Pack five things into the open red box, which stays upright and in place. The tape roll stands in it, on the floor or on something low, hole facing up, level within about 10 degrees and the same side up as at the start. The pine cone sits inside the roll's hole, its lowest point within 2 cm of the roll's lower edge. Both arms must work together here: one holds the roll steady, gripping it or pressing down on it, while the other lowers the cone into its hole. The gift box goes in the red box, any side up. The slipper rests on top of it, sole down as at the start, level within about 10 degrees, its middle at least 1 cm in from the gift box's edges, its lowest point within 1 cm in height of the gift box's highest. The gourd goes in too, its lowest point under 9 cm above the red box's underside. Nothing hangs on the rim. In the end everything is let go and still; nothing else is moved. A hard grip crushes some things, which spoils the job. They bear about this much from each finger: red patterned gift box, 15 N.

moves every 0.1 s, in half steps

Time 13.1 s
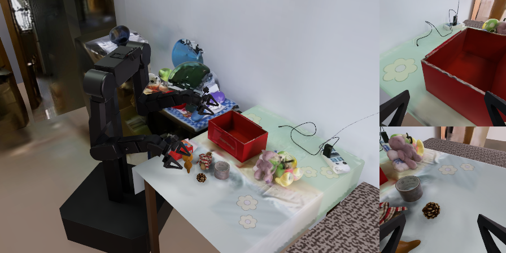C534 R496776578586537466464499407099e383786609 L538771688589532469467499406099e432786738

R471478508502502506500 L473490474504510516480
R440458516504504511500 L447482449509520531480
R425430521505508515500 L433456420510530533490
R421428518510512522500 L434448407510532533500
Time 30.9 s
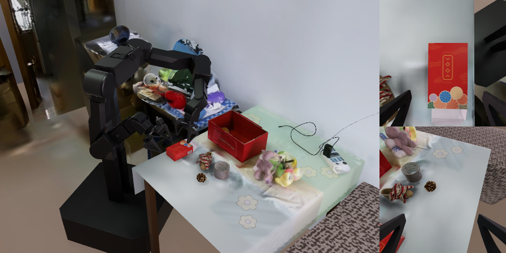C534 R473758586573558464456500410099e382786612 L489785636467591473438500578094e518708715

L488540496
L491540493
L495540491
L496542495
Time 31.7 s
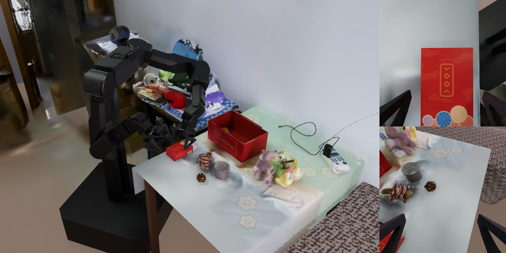C534 R473758586573558464456500410099e382786612 L486794633467590473438501578095e516715712

L497534499
L497528499
L500524500
L502526499
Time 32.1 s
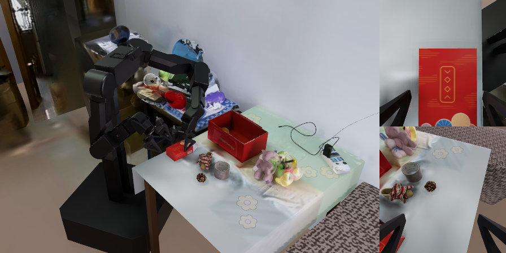C534 R473758586573558464456500410099e382786612 L486796633467590473438501578095e516717711

L497530499
L497530499
L498524501
L503518501e496516499
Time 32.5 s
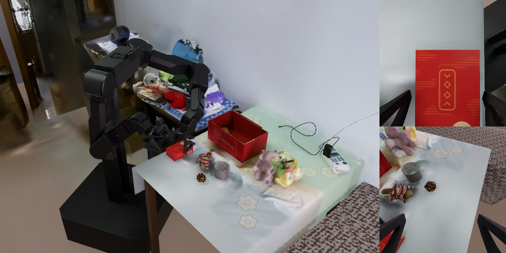C534 R473758586573558464456500410099e382786612 L485799633467590473438500578095e515719710

L503516501
L502514499
L506510500
L506510500
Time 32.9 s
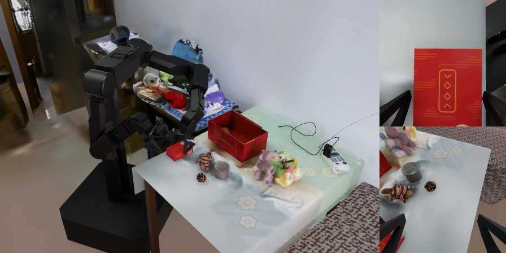C534 R473758586573558464456500410099e382786612 L485800633467591473437500578095e515720710

L504508501
L498506501
hold
hold
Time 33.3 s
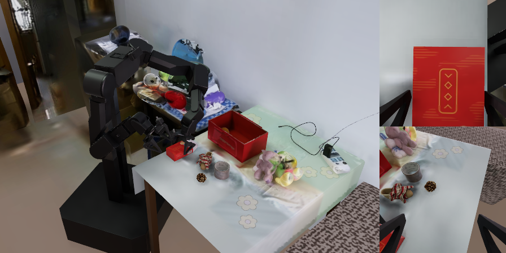C534 R473758586573558464456500410099e382786612 L485801633467591474437500578095e515721710

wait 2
L500500500500502500495
L500500500500502500495
L501500497498500501495
L500498500498500501495
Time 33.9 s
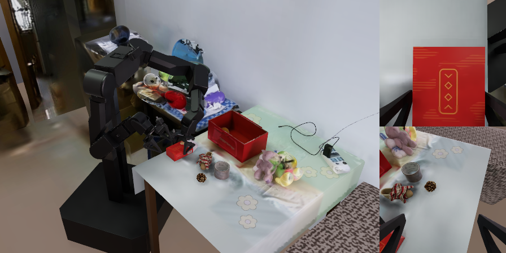C534 R473758586573558464456500410099e382786612 L485801633467591474438500578090e515721710

L501500502500500500495
L501500502500500500495
L500500500500500500495
L500498500500500500495
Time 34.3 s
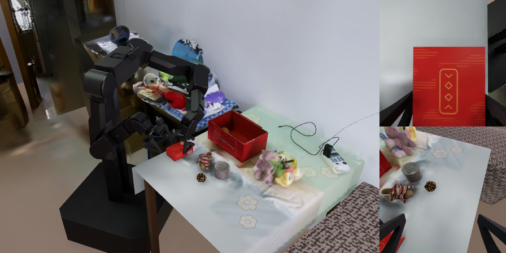C534 R473758586573558464456500410099e382786612 L485801633467591474438500578080e515721710

L500500500500500500495
L500500500500500500495
L500500500500500500495
L500500500500500500495
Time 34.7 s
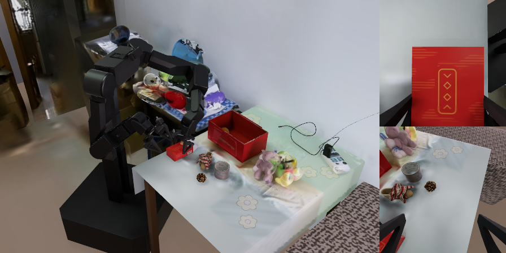C534 R473758586573558464456500410099e382786612 L485801633467591474438500578073e515721710

L500500500500500500495
hold
hold
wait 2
L500476500
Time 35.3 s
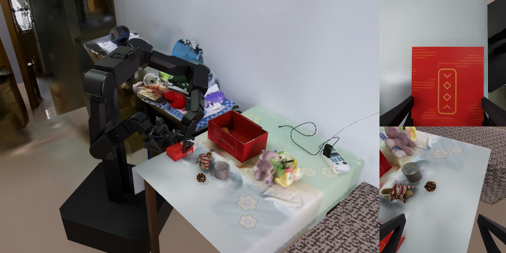C534 R473758586573558464456500410099e382786612 L485801633467591474438500578069e515721710

L500452500
L506434500500486500500
L518420498499474498500
L530426506499464496500
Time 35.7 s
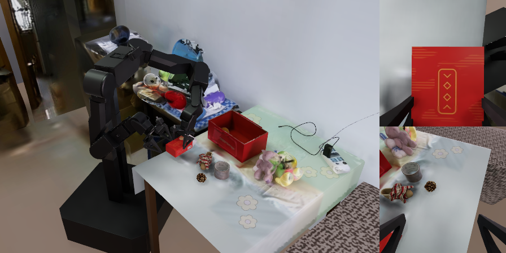C534 R473758586573558464456500410099e382786612 L485793632468591473430497571069e516717712

L531434508501456497500
L529438511501456502500
L532438507501456502500e500492553
L544440510500456500500e499494551
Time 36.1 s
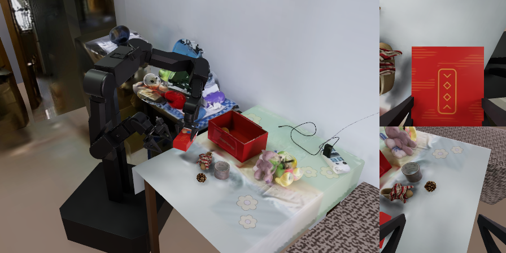C534 R473758586573558464456500410099e382786612 L494781632480592465407494537069e516715722

L541444507497456503500
L541456513499454504500
L547456513499454504500
L552458513499456504500
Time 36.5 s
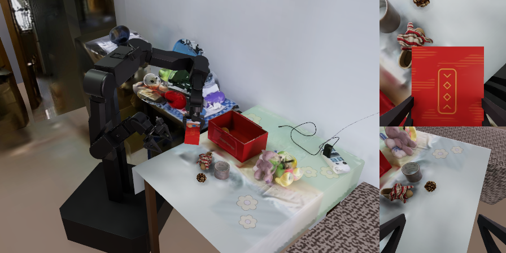C534 R473758586573558464456500410099e382786612 L505773633491591460400491502069e516714729

L555460512499454503500
L560462512499454503500e496504523
L562462512499454503500e496506518
L564470511498452505500
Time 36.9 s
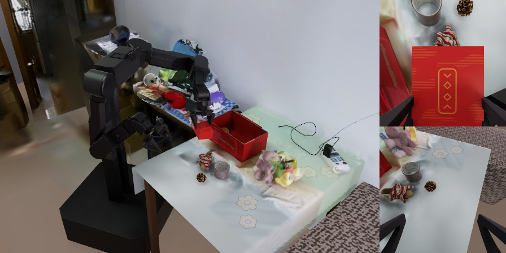C534 R473758586573558464456500410099e382786612 L516767635502591459405489471069e516715732

L565476515498454507500
L573478514498452505500
L581480513499448503500
L579480512497450503500
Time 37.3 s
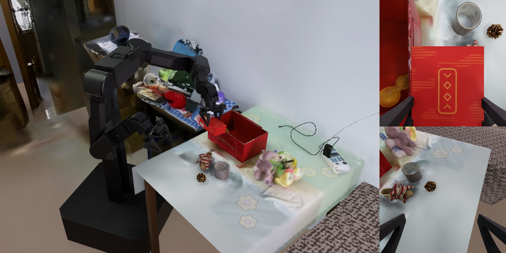C534 R473758586573558464456500410099e382786612 L532763639514591462424485436069e516715732

L577478506497452503500
L575478501495452504500
L571478497494452502500e501510468
L573478501494450502500e500512466
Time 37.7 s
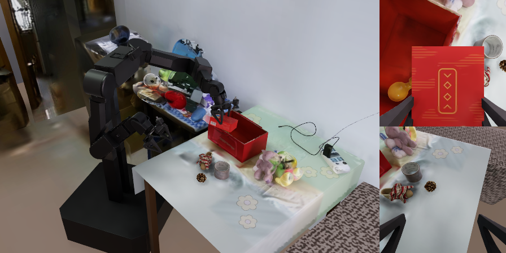C534 R473758586573558464456500410099e382786612 L547760641525591467452482414069e516716728

L570484500494450502500
L565498502495452504500
L565496502495452504500
L563494505494450502500
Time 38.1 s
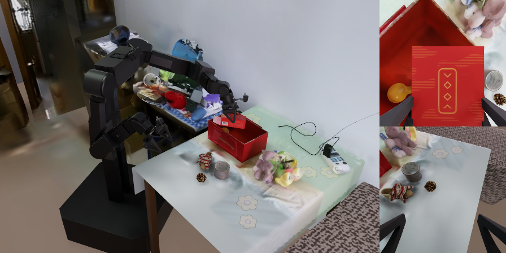C534 R473758586573558464456500410099e382786612 L559759642534591474486478404069e516717720

L562492505496448499500
L556492501496450499500
L551492501494450500500
L547492500494450500500
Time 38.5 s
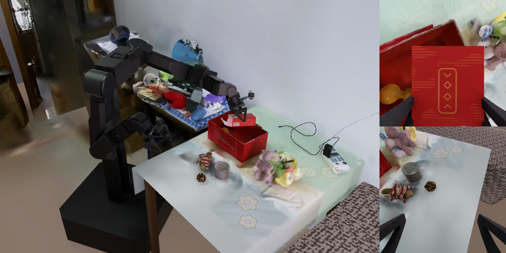C534 R473758586573558464456500410099e382786612 L569758643541590483517475405069e515719711

L541496502494450500500
L532500501496450499500
L525504499494450500500
L511524496495462504500
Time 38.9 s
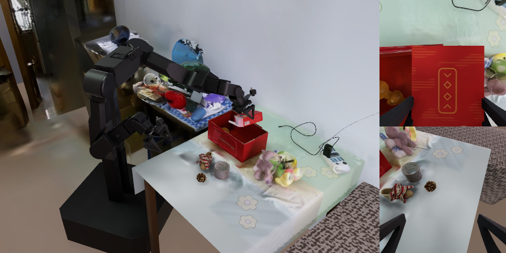C534 R473758586573558464456500410099e382786612 L577756644548587497550469419069e512722698

L502540495496472506500
L499534503498486505500e481530471
L494520500498496507500
L497506497
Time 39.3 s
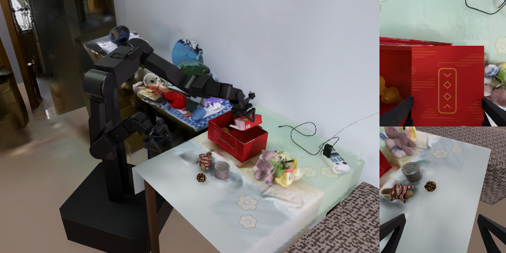C534 R473758586573558464456500410099e382786612 L577762645546589501559470425069e509726692

L501496496
L501494496
L500494494
L500494494
L501494496
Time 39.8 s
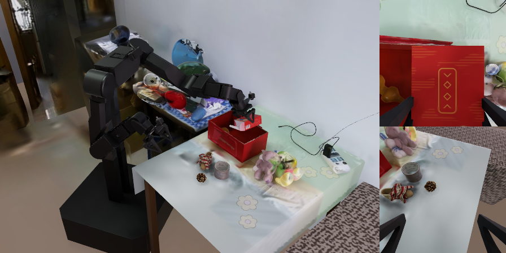C534 R473758586573558464456500410099e382786612 L577762644546589501559471425069e509726692

L502496499
hold
hold
L501510497497498497500
L500524494494496496500
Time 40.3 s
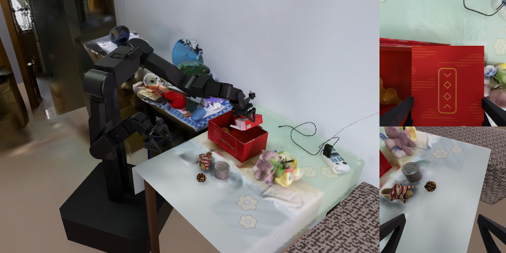C534 R473758586573558464456500410099e382786612 L578761644547588501559469425069e509726691

L495536491494498500500
L492548495
L501540504
L506540511
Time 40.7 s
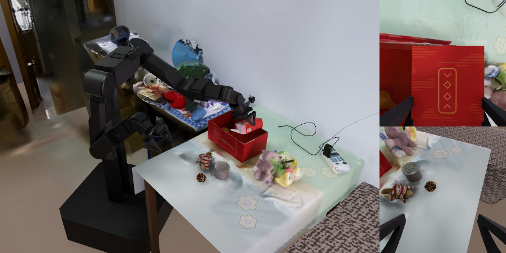C534 R473758586573558464456500410099e382786612 L579767644549587498559466427069e507731690

L502546510
L496550506
L492552501504500501500
L491554499507500495500
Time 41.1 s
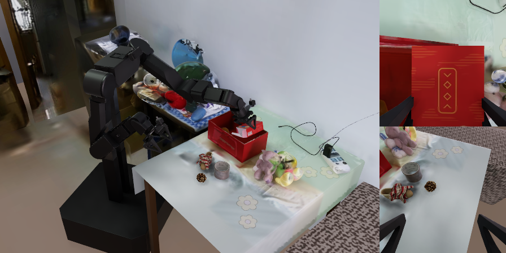C534 R473758586573558464456500410099e382786612 L581774645551586500558466426069e505734690

L489566498505500496500
L487578498
L487558505503500503500
L489550506
